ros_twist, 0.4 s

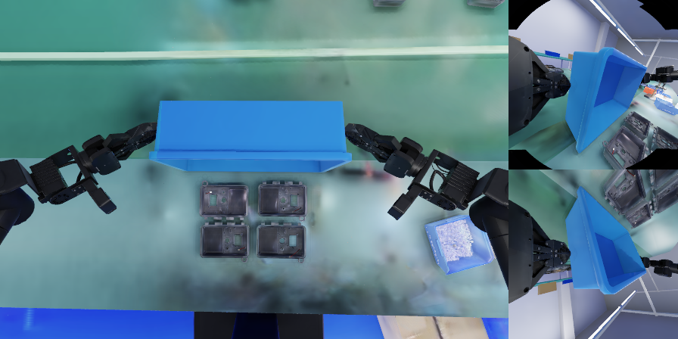R 464 -227 186, 54 79 -30, 40 8 91, 0. L 464 233 186, 53 -79 -31, -40 8 -91, 0. Camera 316 -24 881, 7 3 -100, 1 -100 -3

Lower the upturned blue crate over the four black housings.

right_twist: {linear: {x: 0.011, y: 0.023, z: 0.000}, angular: {x: -0.08, y: 0.54, z: 0.05}}
right_gripper: {position: 0.000}
left_twist: {linear: {x: 0.012, y: -0.021, z: 0.003}, angular: {x: 0.08, y: 0.53, z: -0.07}}
left_gripper: {position: 0.000}
